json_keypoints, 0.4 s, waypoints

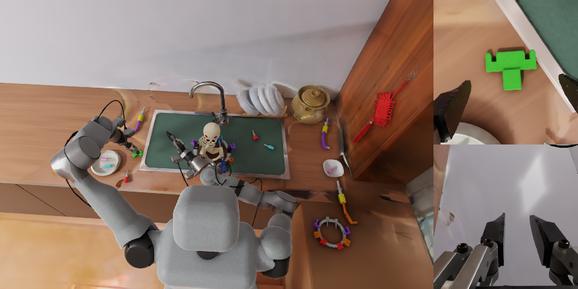R 549 246 206, 66 72 21, -25 -6 97, 28. L 540 462 59, 21 -12 -97, -52 -85 0, 83. Camera -163 -35 1227, 55 3 -84, 6 -100 0
{"right": {"points": [470.2, 159.9, 181.0, 555.4, 247.7, 183.1, 543.5, 245.1, 229.6]}, "left": {"points": [514.3, 476.8, 175.1, 512.6, 417.7, 58.6, 566.6, 505.9, 59.0]}}

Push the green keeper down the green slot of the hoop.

{"right": {"points": [469.5, 161.8, 182.0, 554.4, 250.0, 183.8, 542.4, 247.3, 230.5]}, "left": {"points": [524.1, 472.0, 128.8, 521.9, 412.4, 12.3, 576.6, 501.4, 12.6]}}
